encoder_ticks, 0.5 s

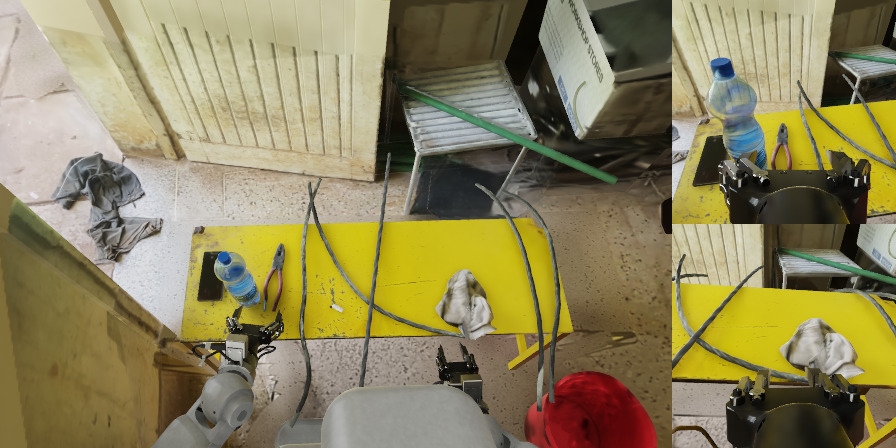R joints -98 35 8 128 47 -10 44, 344 -257 652, 79 -2 -61, 2 -100 7, 45. L joints 83 -42 -19 -138 -59 35 -40, 419 214 766, 81 -10 -58, -13 -99 -2, 88. Camera 40 20 1912, 47 0 -88, -3 -100 -2
935,2447,2134,3502,2582,1940,2551,45,2996,1573,1833,483,1374,2447,1589,88

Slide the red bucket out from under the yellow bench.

813,2433,2134,3364,2557,2100,2515,44,2996,1573,1833,483,1374,2447,1589,88
